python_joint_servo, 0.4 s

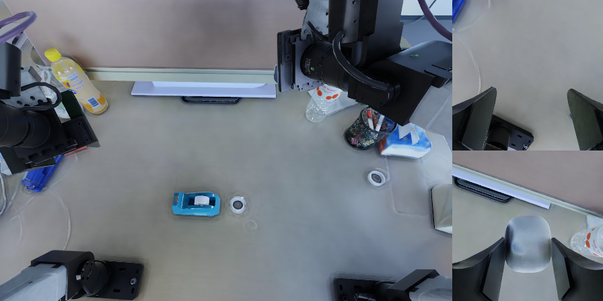R joints 29 91 76 -15 8 5, 420 -97 227, 81 31 -50, 35 -94 -1, 53. L joints 1 64 63 -61 -15 -25, 232 344 185, 44 26 -86, 50 -87 -1, 87. Camera 55 5 554, 46 6 -89, 6 -100 -3
right.servo_j([0.510, 1.597, 1.325, -0.255, 0.131, 0.080])
right.gripper.move(0.053)
left.servo_j([0.021, 1.117, 1.096, -1.072, -0.255, -0.435])
left.gripper.move(0.087)

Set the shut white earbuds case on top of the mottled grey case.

right.servo_j([0.364, 1.494, 1.332, -0.367, 0.050, 0.023])
right.gripper.move(0.042)
